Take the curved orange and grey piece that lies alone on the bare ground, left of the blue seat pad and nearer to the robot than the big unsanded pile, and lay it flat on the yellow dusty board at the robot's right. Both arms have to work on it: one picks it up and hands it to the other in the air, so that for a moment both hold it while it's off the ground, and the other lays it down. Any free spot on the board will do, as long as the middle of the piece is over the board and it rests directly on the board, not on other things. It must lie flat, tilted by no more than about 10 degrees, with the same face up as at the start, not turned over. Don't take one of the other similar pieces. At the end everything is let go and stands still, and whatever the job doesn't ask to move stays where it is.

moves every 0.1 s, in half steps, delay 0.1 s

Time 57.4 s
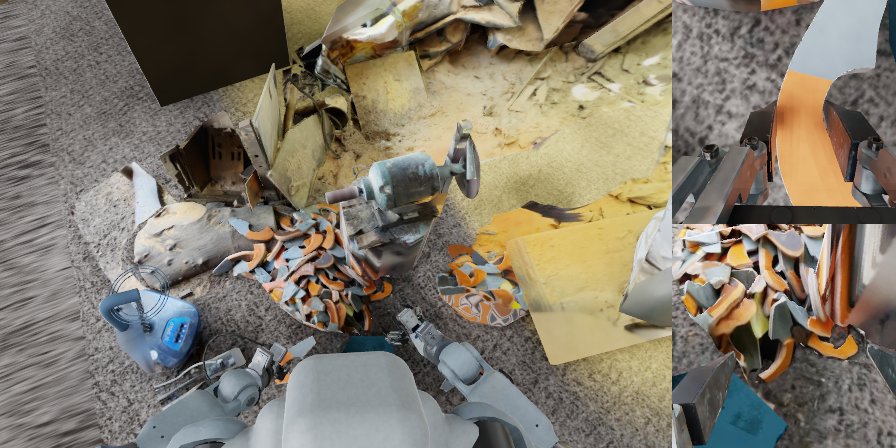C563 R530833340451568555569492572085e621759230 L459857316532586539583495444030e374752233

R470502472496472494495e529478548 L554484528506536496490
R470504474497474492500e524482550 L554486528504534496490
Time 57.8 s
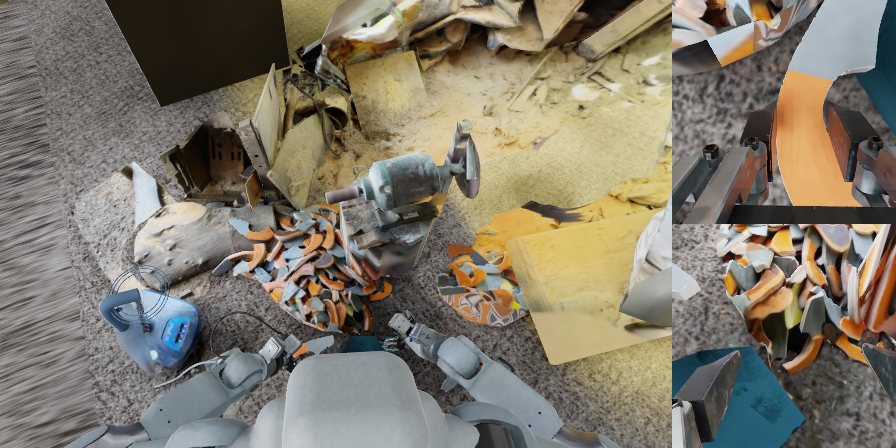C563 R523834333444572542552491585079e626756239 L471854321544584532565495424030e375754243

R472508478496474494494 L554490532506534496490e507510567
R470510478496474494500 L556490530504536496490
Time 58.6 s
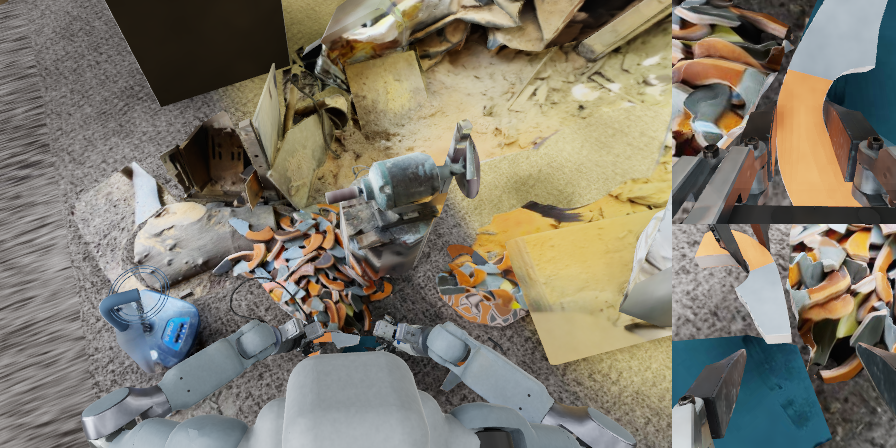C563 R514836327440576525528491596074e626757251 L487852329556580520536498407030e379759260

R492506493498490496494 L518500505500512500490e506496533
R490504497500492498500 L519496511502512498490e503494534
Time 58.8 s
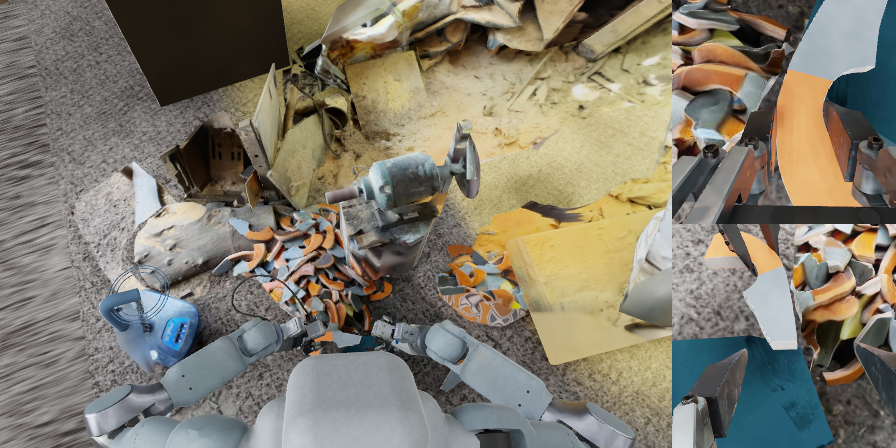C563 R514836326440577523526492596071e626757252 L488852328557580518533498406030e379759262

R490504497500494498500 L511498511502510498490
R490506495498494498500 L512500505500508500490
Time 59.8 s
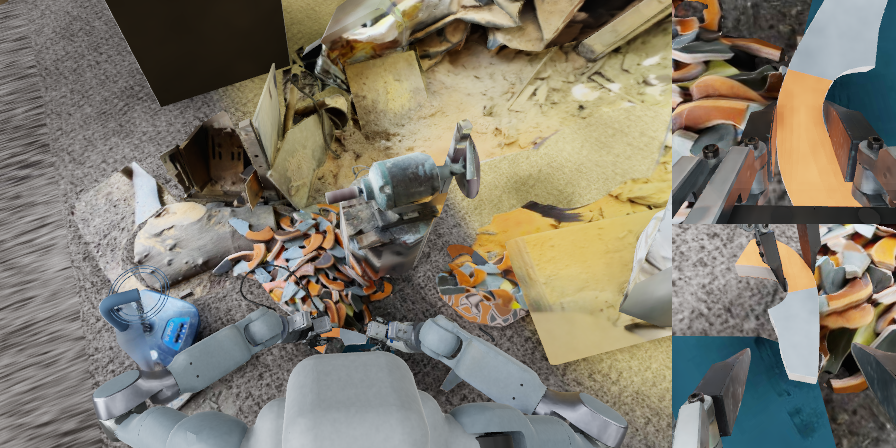C563 R511838325440578517518492598068e625759257 L493851331559579513523499403030e382759269

hold
R494516502500498500494
R488528505500498500494
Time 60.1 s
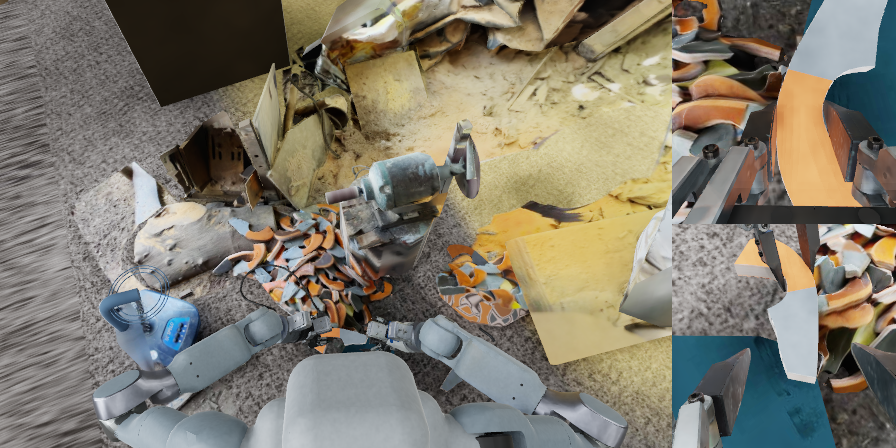C563 R511839325440578517518492598067e624759257 L493851331559580513523499403030e382759269

R490524505
R492520503500498500490
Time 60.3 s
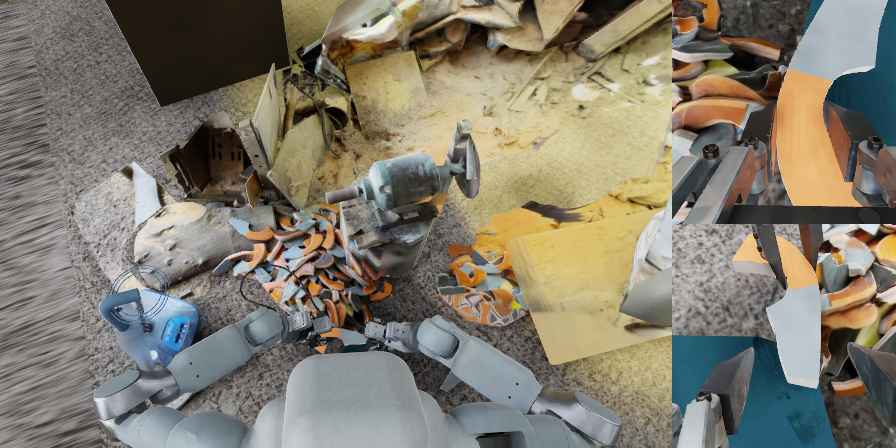C563 R510841326440579517518492598063e623761258 L493851331559580513523499403030e382759269

R492518505500498500491
R494518504500498502494
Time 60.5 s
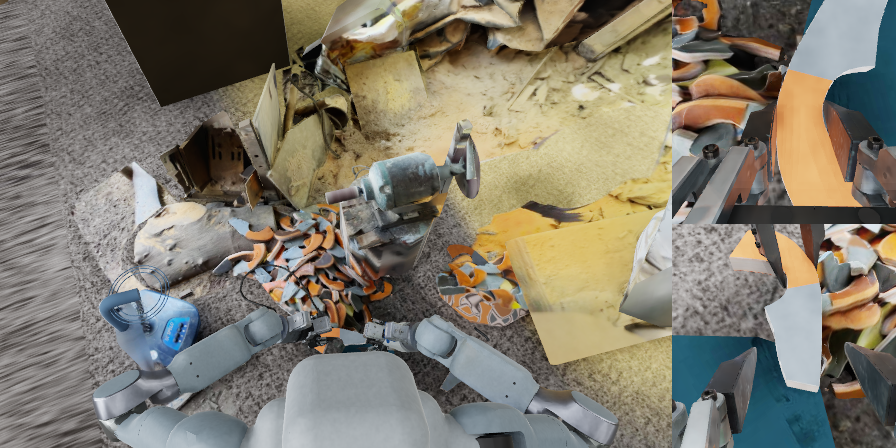C563 R509843326440579517517492598058e622762258 L493851331559580513523499403030e382759269

R494514504
R496516504
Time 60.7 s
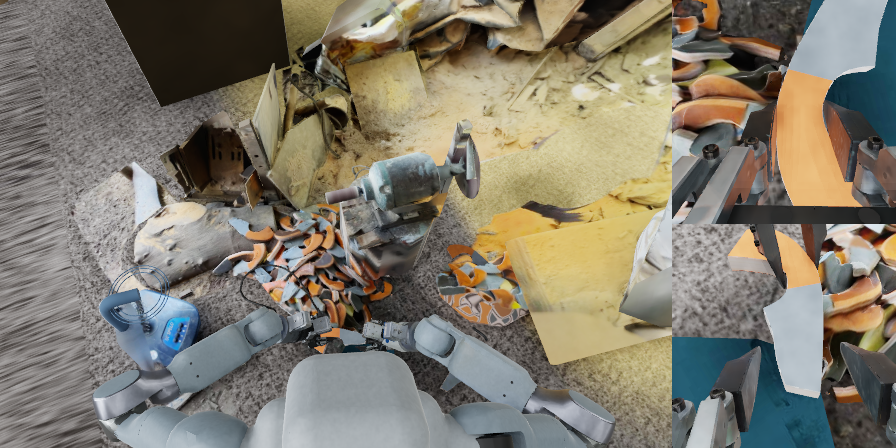C563 R508844327440578516517492598055e621763259 L493851331559580513523499403030e382759269

R492512503
R494512504
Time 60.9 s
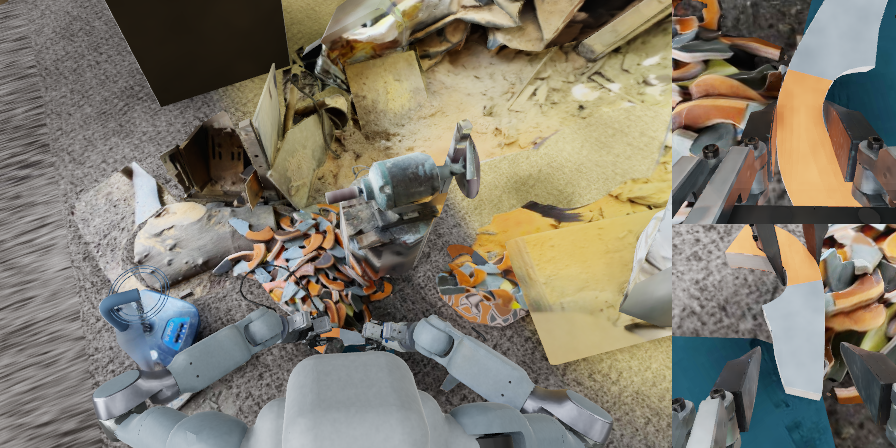C563 R508846327440578516516492598054e620764259 L493851331559580513523499403030e382759269

R496510502
R498504502500500500460
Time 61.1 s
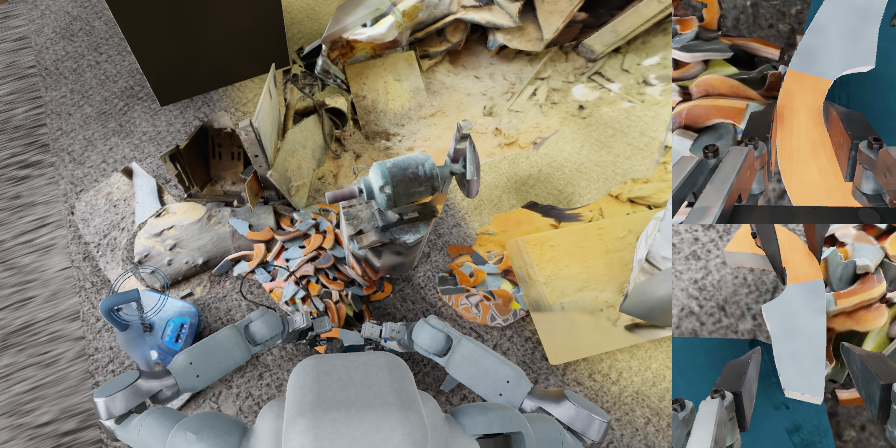C563 R507847327440578516516492598054e620764259 L493851331559580513523499403030e382759269

R498500502500500500460
R498500502500500500460
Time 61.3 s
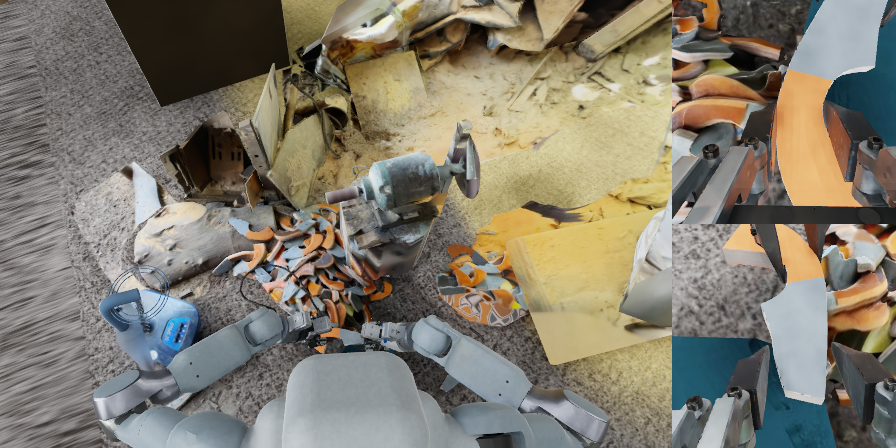C563 R507848327440578516516493598034e620765259 L493851331559580513523499403030e382759269

R500500504502500500466
R500498504502500500466
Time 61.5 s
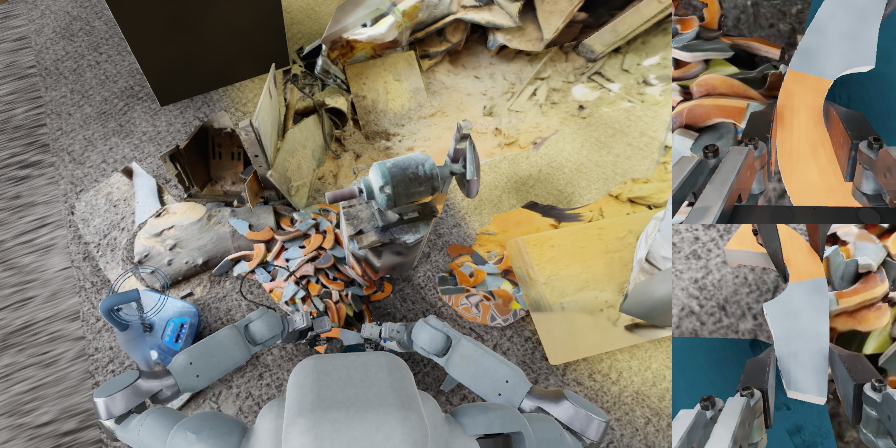C563 R507848327440578516516493598034e619765259 L493851331559580513523499403030e382759269

R500498502500500500466
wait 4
L502500500500500498533
L502500500500500498533
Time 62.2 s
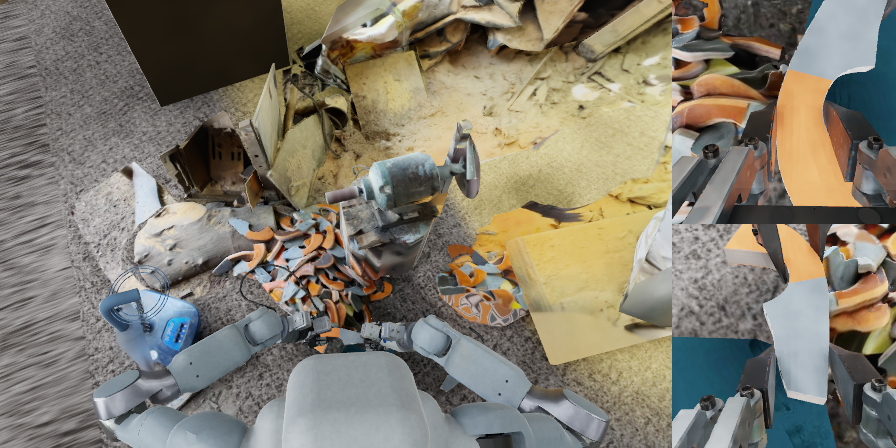C563 R507848327440578516516493598034e619765259 L493851331559579513523499403031e382759268

L500502500500500500528
L498502502500500500511
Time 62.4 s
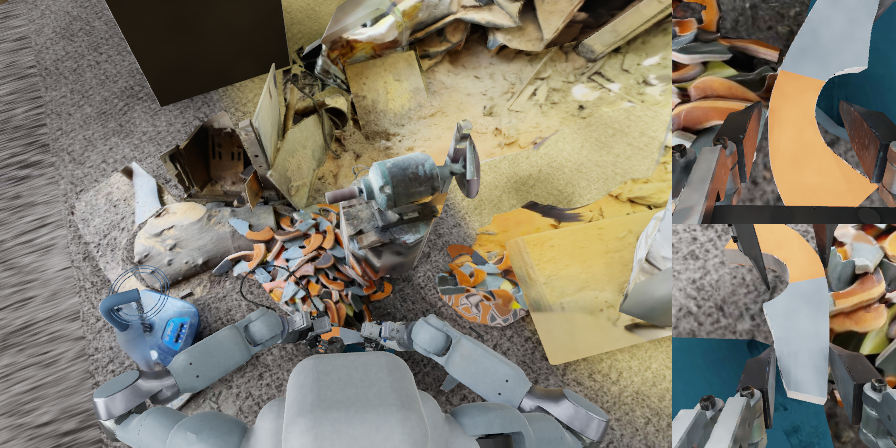C563 R507847328440578516516492598034e620765259 L493851331560579513523499403060e382759268

hold
hold
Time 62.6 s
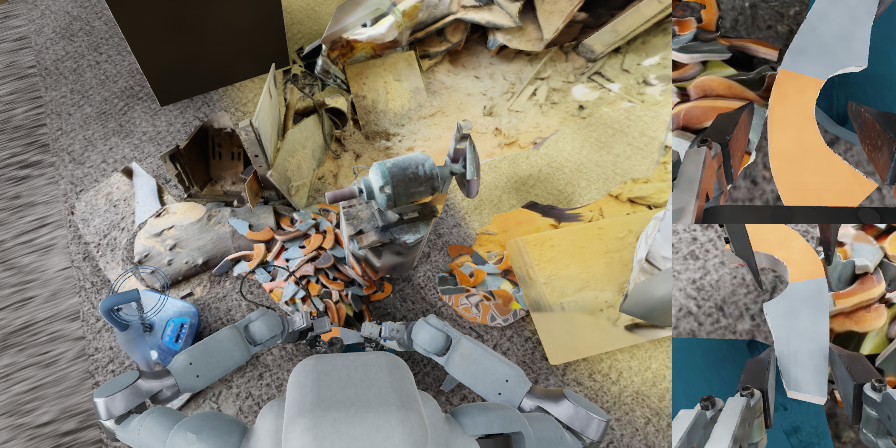C563 R507847328440578516516492598034e620765259 L493851331560579513522499403061e382759268

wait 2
L494476500502500496510
L490452499503500490510
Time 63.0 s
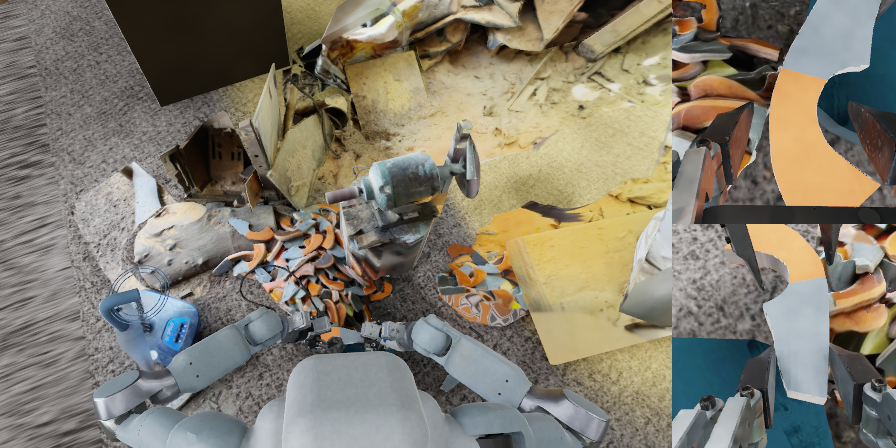C563 R507847327440578516516492598034e620765259 L492850331560579513523499403064e380758268

R520500503 L478444496503500488517
R540500507 L471448492503500488512
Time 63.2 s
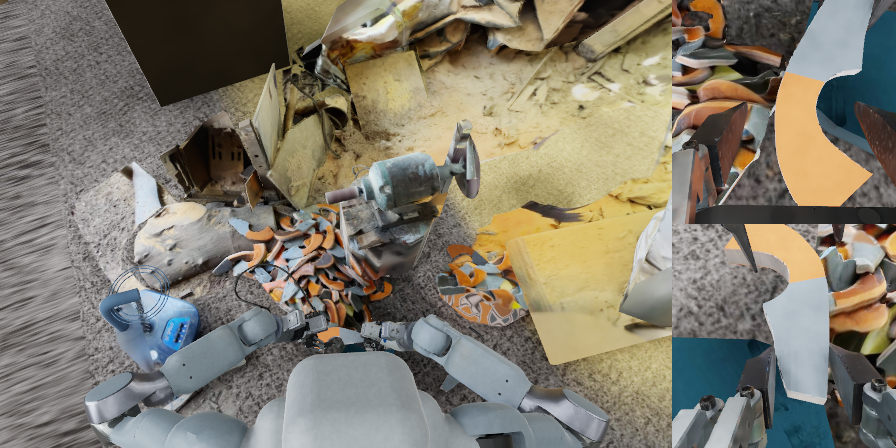C563 R507847327439578516516493598034e620764259 L491846331563576514523499403072e378755266

R561504515502510498490 L461460487503500488517
R567504517502520500490 L457466487503500488512
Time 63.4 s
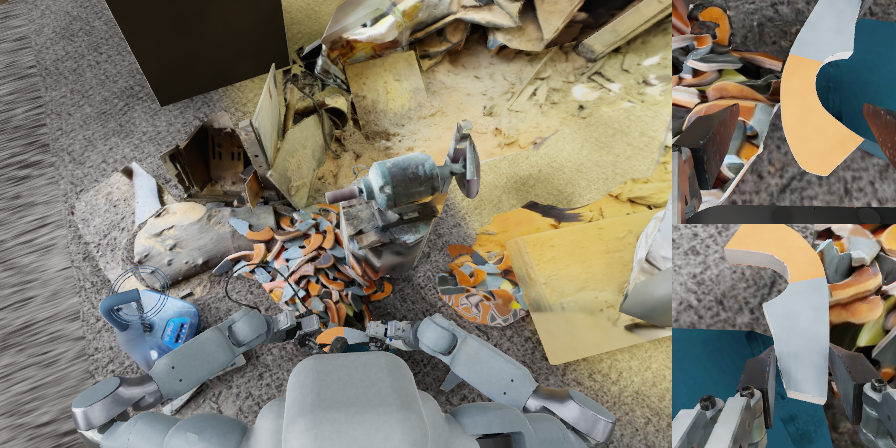C563 R512847328439578517517492598034e622761258 L487841330566573515523499403081e375751263

R569502513502522502490 L449474484501500490518
R569500513502522502490 L447478486503500490512
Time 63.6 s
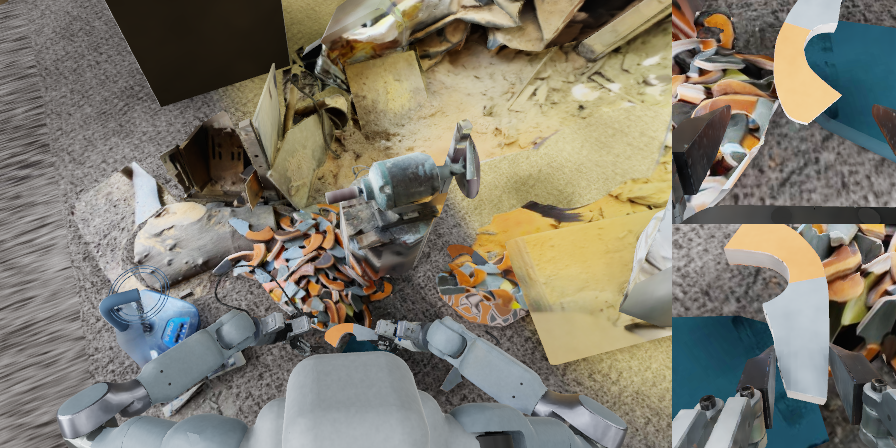C563 R519847330440577522525492596034e625758255 L482838329569570516523499403091e371746259

R571502513502522500490 L469490492502500494508
R569502513502522502490 L488500495
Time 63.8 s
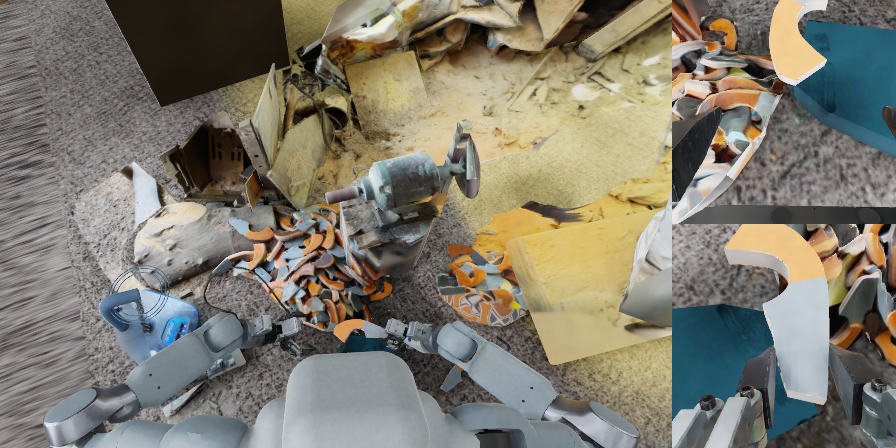C563 R526847332442577527533492594034e628754251 L478836328572568516522500403100e369743257

R569502513502522502490
R573504513502522500490
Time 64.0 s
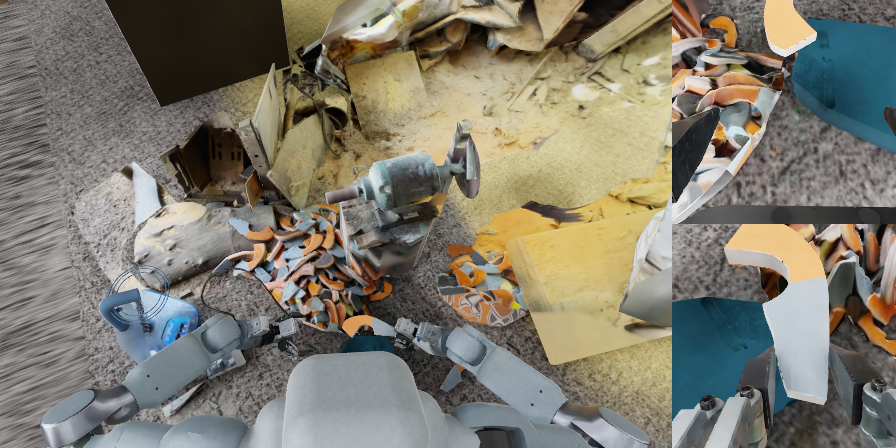C563 R534847333444575534542491590034e630749248 L477836327572568516522500403101e369742256

R573504513502522500490
R573504511502522500490
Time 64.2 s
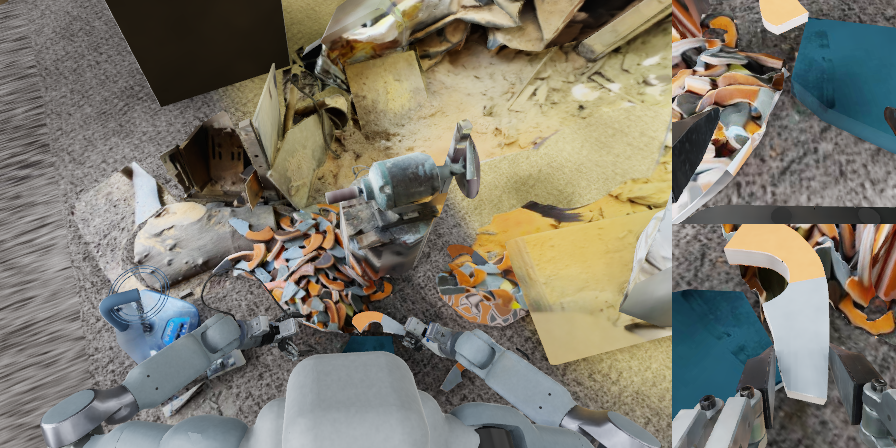C563 R539847335446575538548491587034e632746246 L477836327572568516522500403101e369742256

R573504511502522500490
R573504513502524502490
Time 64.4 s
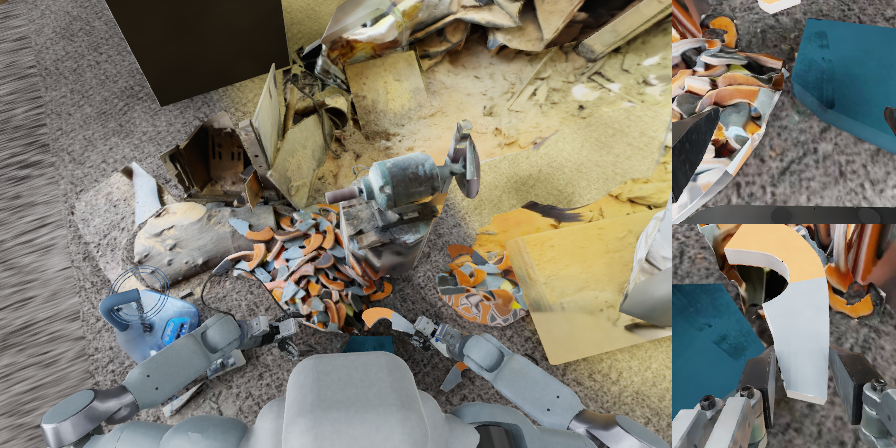C563 R547847336448574542555491583034e634743244 L477836327572568516522500403101e369742256

R573504513502524502490
R573506511500522500490
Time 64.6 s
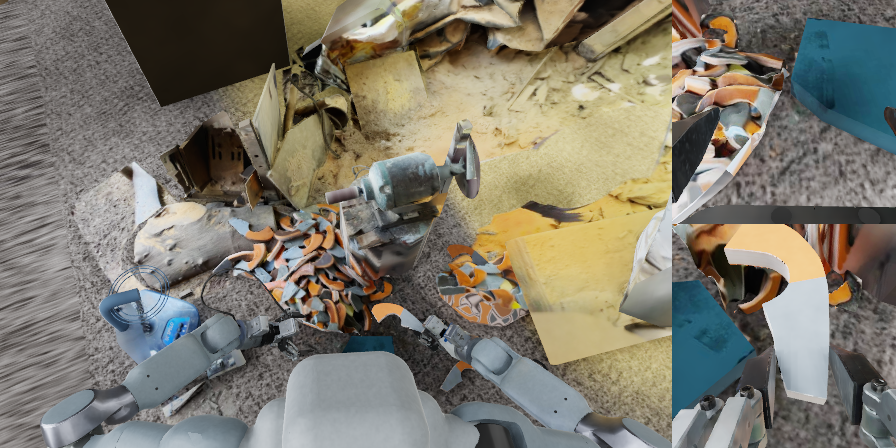C563 R553847337451573548562491578034e635739243 L477836327572568516522500403101e369742256

R573504513500522500490
R573502515502522500490
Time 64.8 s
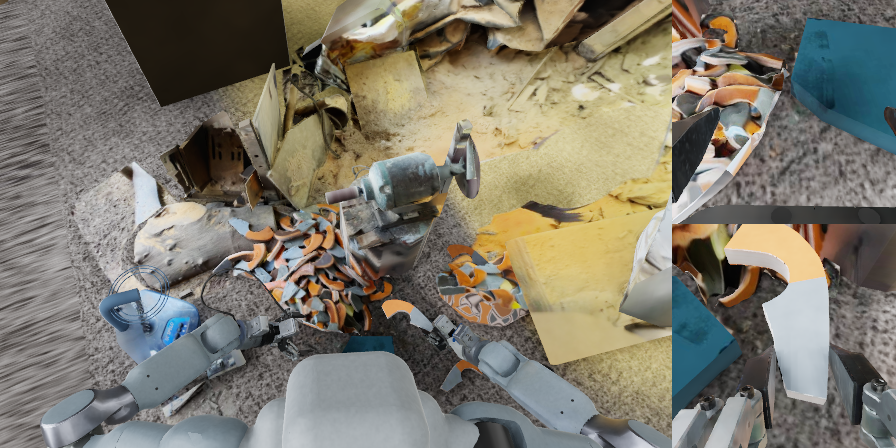C563 R560847339455573551568492572034e636736242 L477836327572568516523500403101e369742256

R573504513502522500490
R573506511502522500490
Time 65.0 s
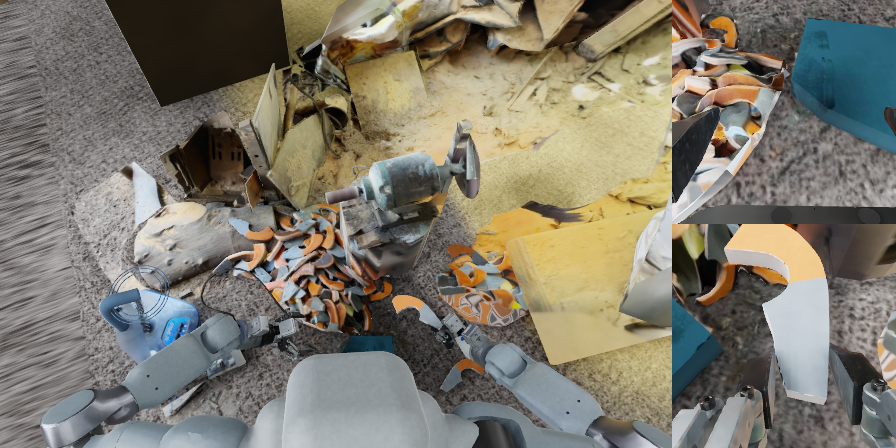C563 R569847341460572556576492565034e637733241 L477836327572568516522500403101e369742256

R575506514502522500490
R575504514502522500490
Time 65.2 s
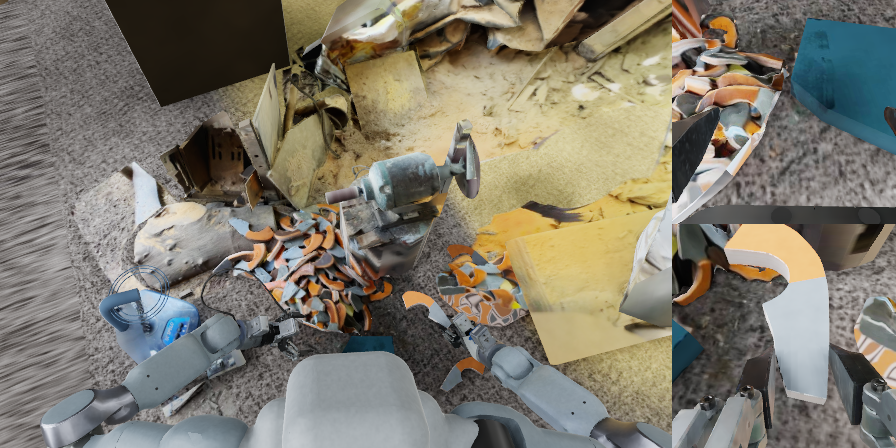C563 R576848342464571560581492559034e637731240 L477836327572568516522500403101e369742256

R575504514502522500490
R573504513502522500490
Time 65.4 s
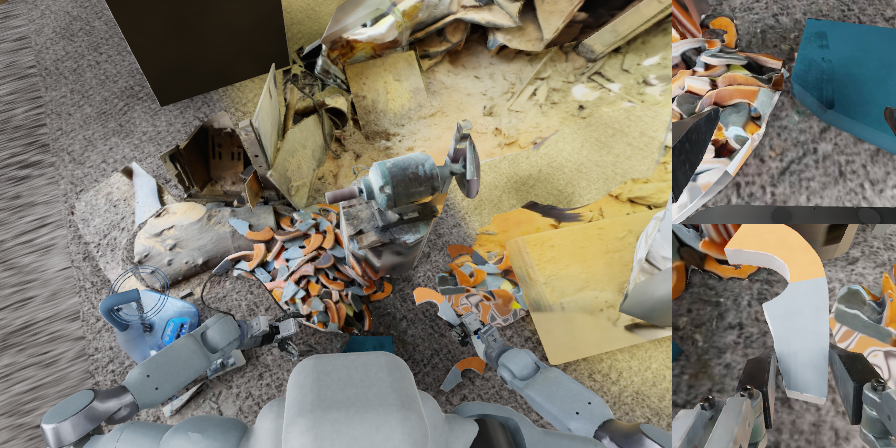C563 R583848344468571563585492552034e637730240 L477836327572568516522500403101e369742256

R575504514502524500490e497500484
R573504513502524502490e497504482
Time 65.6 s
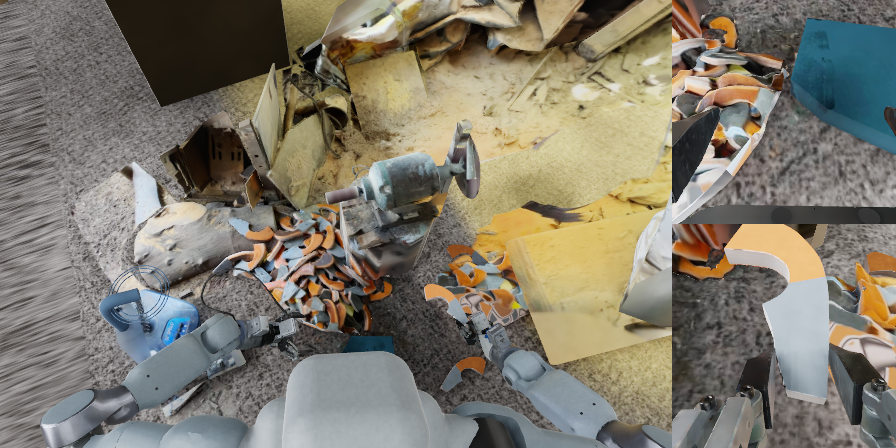C563 R589848345472570565588492546034e637730239 L477836327572568516522500403101e369742256

R573504513502524502490
R575504516502522500490
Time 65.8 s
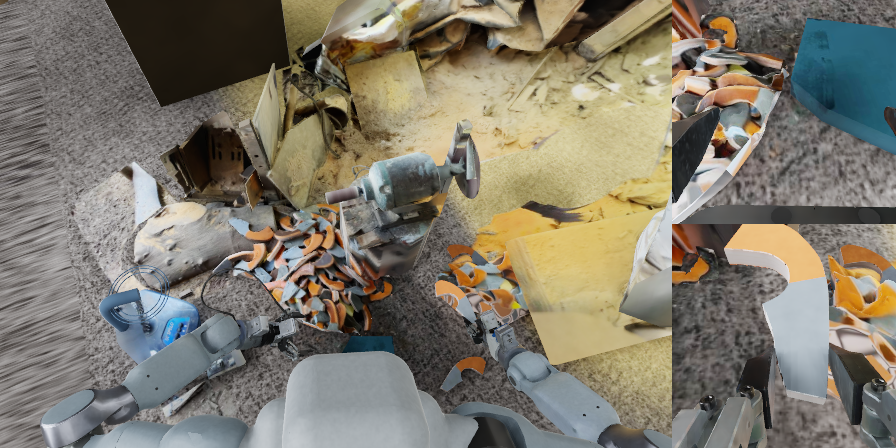C563 R598849346478570568593493536034e637730237 L477836327572568516522500403101e369742256

R573504515502522500490
R575504516502524500490
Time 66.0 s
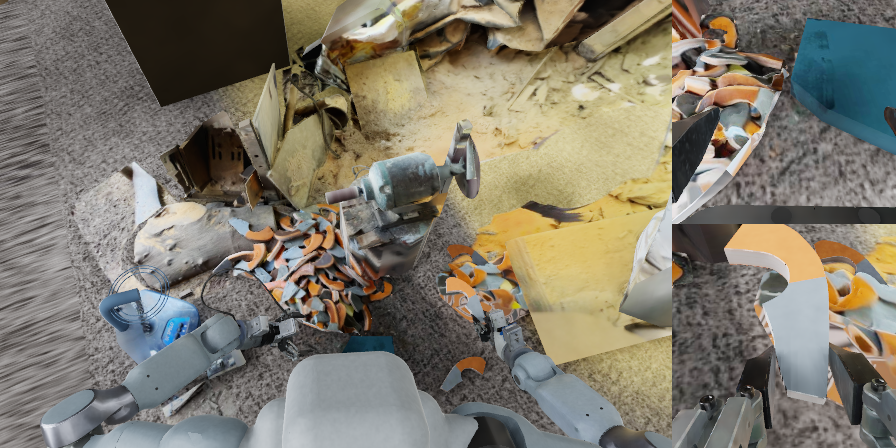C563 R603849347482569570595494531034e637730237 L477836327572568516522500403101e369742256

R575504514502524502490
R575504514504522502490
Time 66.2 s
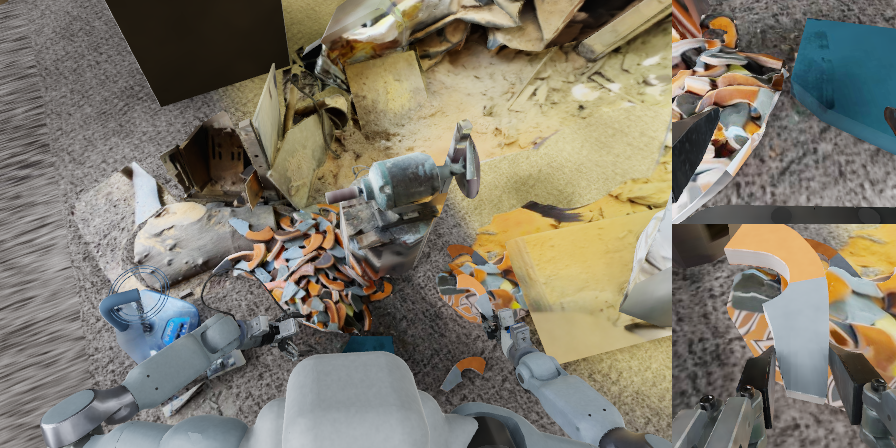C563 R612849349489569572598495521034e636731235 L477836327572568516522500403101e369742256

R575506514504522500490
R573508515502524500490
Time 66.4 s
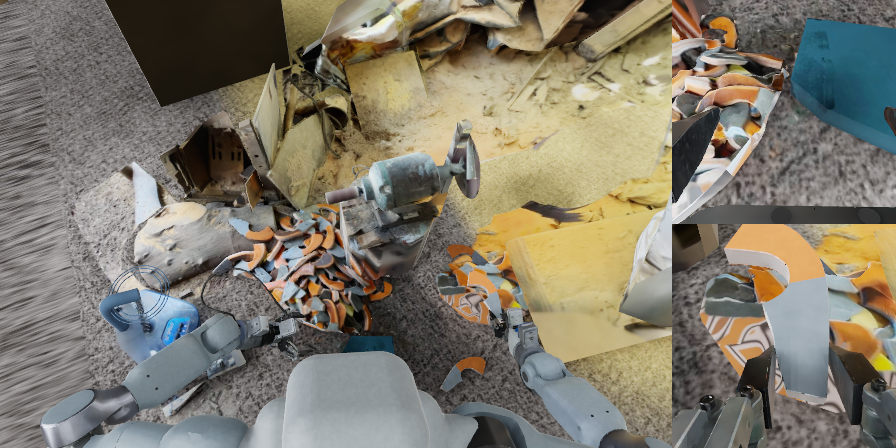C563 R619850350494568573599495513034e636733234 L477836327572568516522500403101e369742256

R573504517502524502490
R573504517502522502490
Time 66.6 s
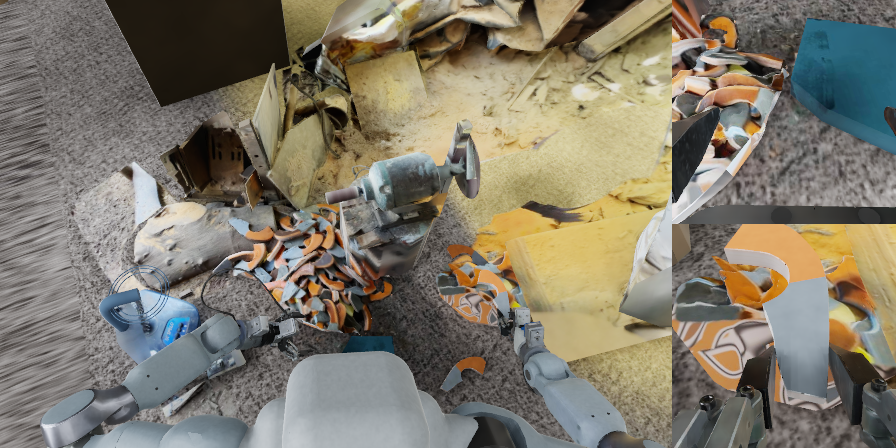C563 R626851352499568574600496504034e635735233 L477836327572568516522500403101e369742256

R575506518502522500490e485534489
R575506518504524500490e483538489
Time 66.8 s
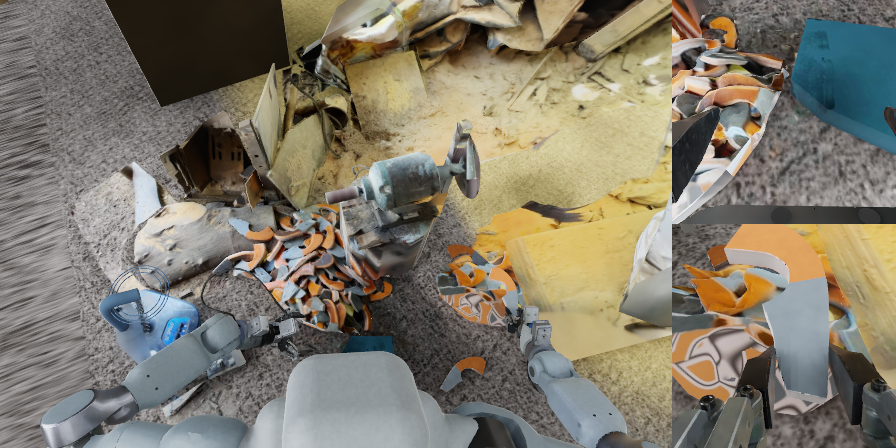C563 R633852353505567574600497497034e633738232 L477835327572568516522500403101e369742256

R575508518504524500490
R575510518502524500490
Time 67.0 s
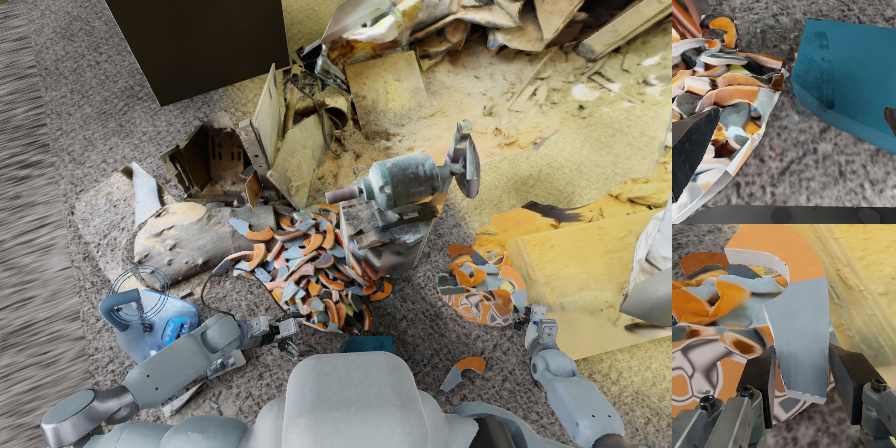C563 R640853354511567574599497488034e632742232 L477835327572568516522500403101e369742256

R573510515502524502490
R571512515502524502490
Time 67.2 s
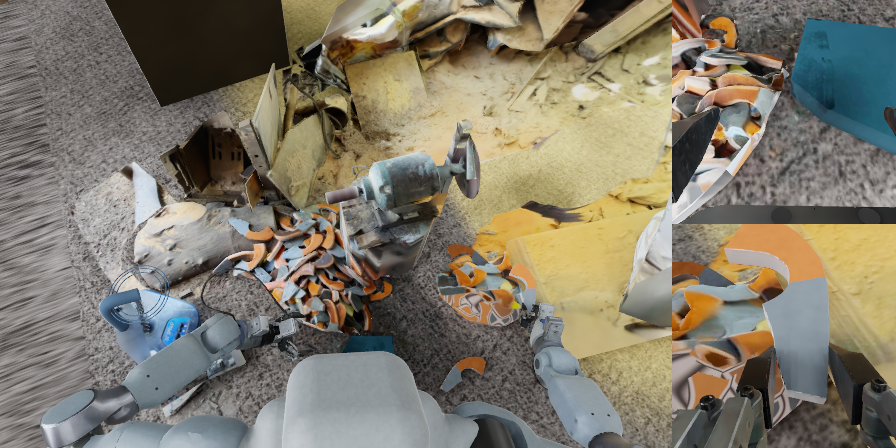C563 R645854356515566573598498482034e631744232 L477835327572568516522500403101e369742256

R573516515502524500490
R571520515504522502490
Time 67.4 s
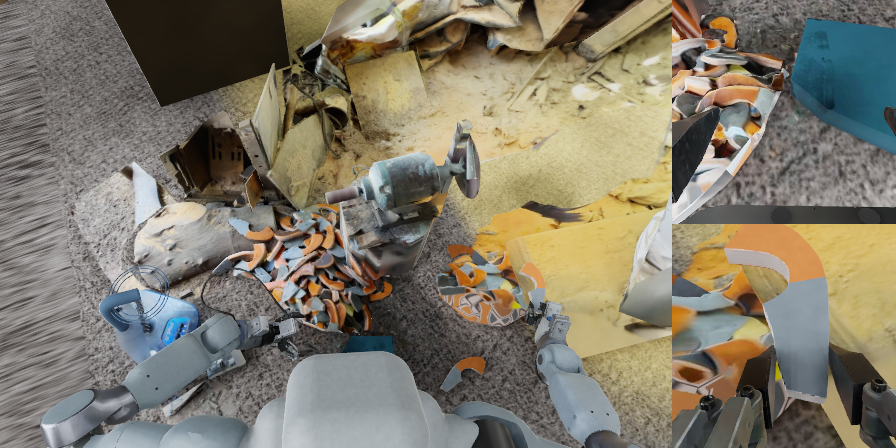C563 R654856358522566572596499472034e629749234 L477835327572568516522500403101e369742256

R567526513504524502490
R567532511502524502490
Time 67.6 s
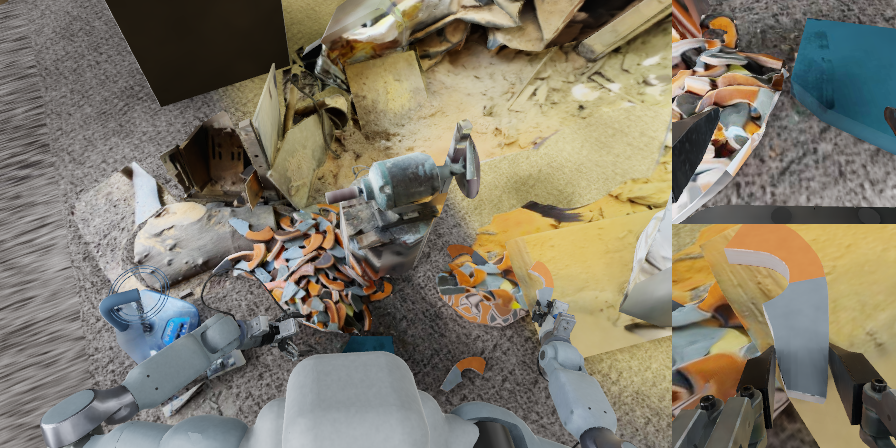C563 R659857358526565571594500466034e627752235 L477835327572568516522500403101e369742256

R537520509500514500490
R532522506
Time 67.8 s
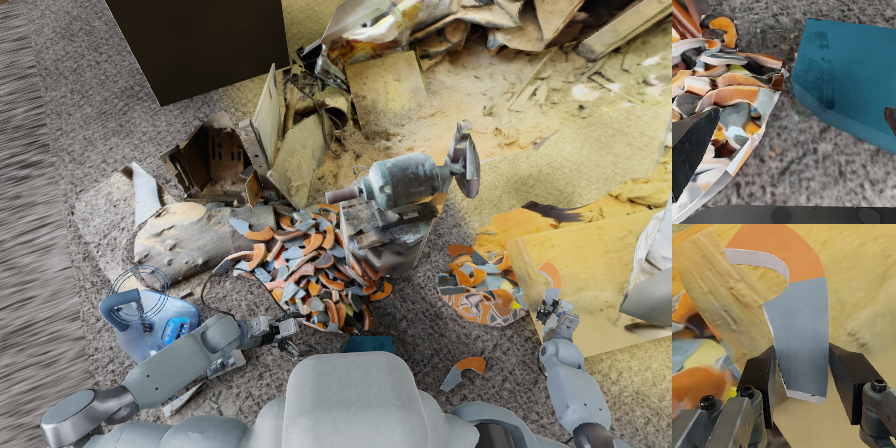C563 R665861359531565569591501458034e625756238 L477835327572568516522500403101e369742256

R528530506
R532534502
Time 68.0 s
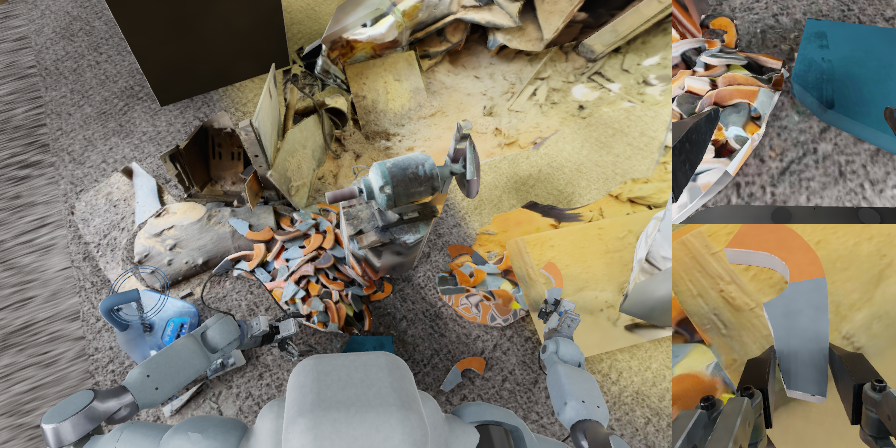C563 R667863360531565569591501459034e624758239 L477835327572568516522500403101e369742256

R522518502
R512516503
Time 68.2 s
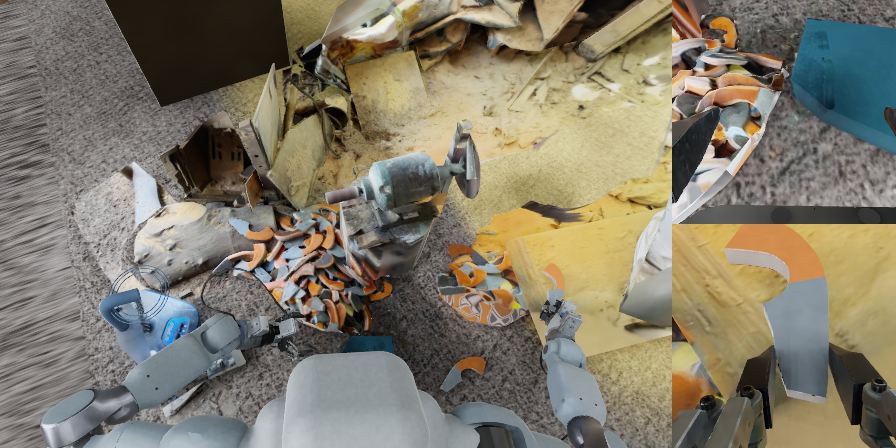C563 R670866360531566569591501458034e623760241 L477835327572568516522500403101e369742256

R506520502
R504522500
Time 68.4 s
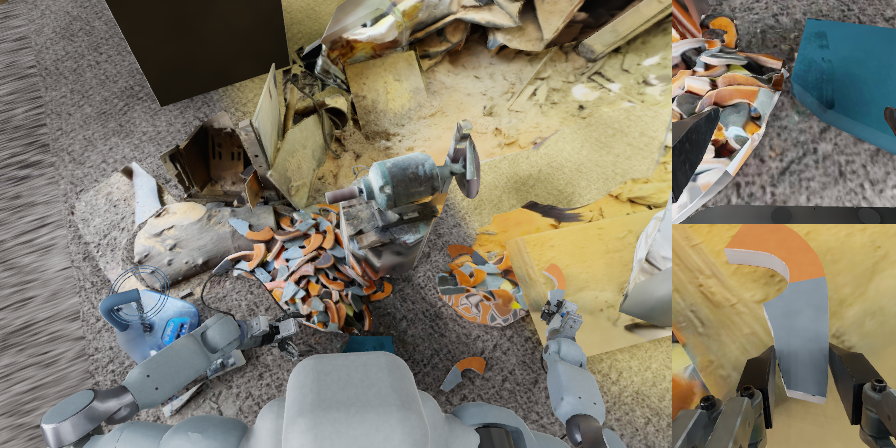C563 R670868361531565569591501458034e622761243 L477835327572568516522500403101e369742256

R506518500
R506514502
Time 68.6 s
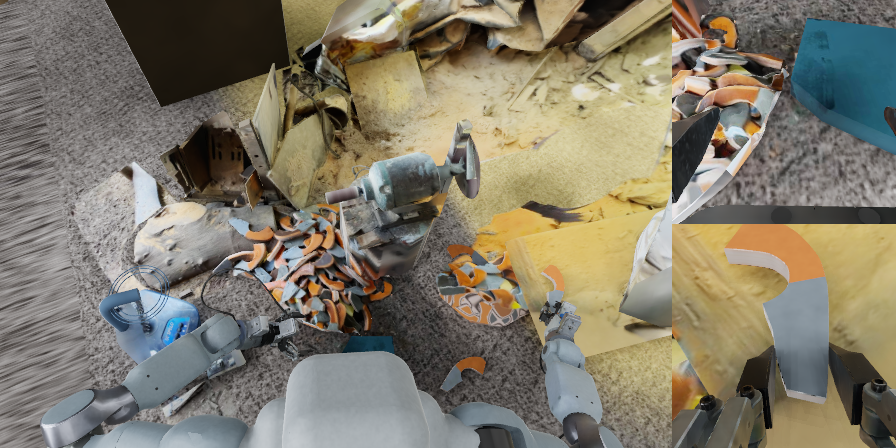C563 R670870360531565569591501458034e621762243 L477835327572568516522500403101e369742256

R504514500
R504514500
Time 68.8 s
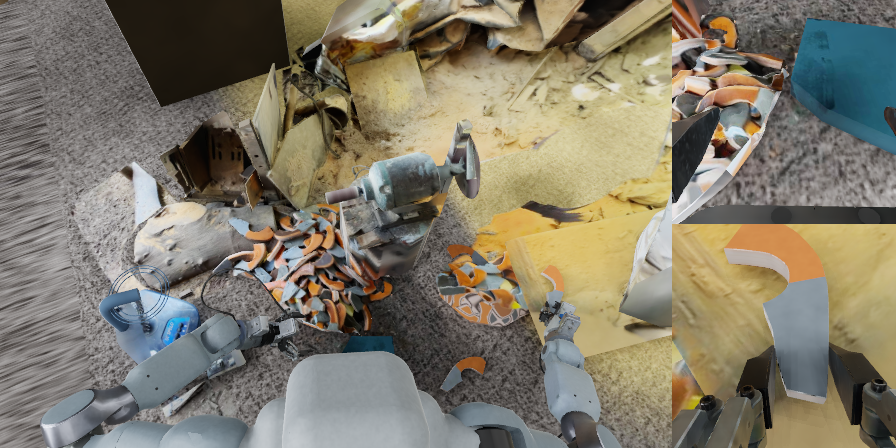C563 R671871361531565569591501458034e621763244 L477835327572568516522500403101e369742256

R504514500
R504508502
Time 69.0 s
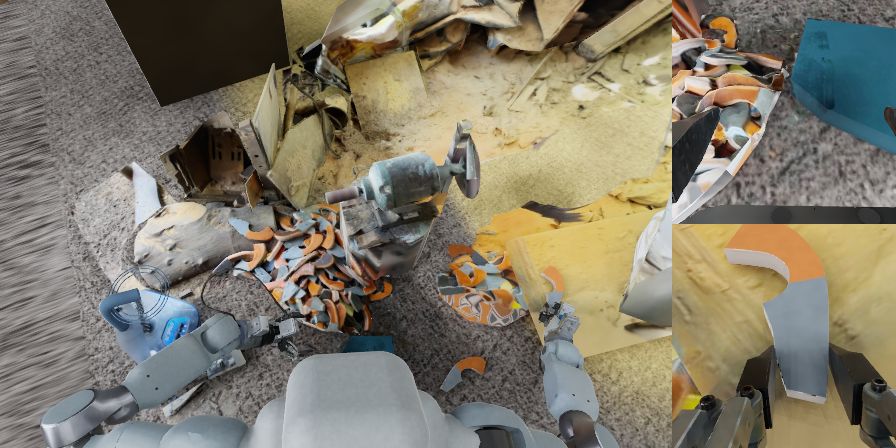C563 R671873361531565569591501458034e620764245 L477835327572568516522500403101e369742256

hold
hold
